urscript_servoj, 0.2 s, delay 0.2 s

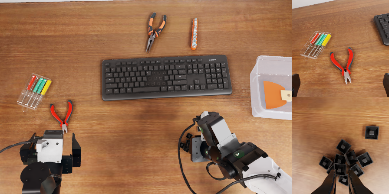R joints 30 65 24 -24 -2 27, 204 -126 46, 35 24 -91, 8 -97 -23, 15. L joints -1 1 9 -32 -5 9, 214 263 134, 90 9 -43, 1 -98 -18, 94. Camera 27 35 897, 36 -2 -93, -3 -100 1
servoj([0.5208, 1.1350, 0.4247, -0.4222, -0.0327, 0.4741]) # right
rq_move(215) # right
servoj([-0.0094, 0.0152, 0.1554, -0.5541, -0.0895, 0.1635]) # left
rq_move(0) # left

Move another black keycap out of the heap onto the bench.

servoj([0.5225, 1.1305, 0.3943, -0.4111, -0.0394, 0.4705]) # right
rq_move(213) # right
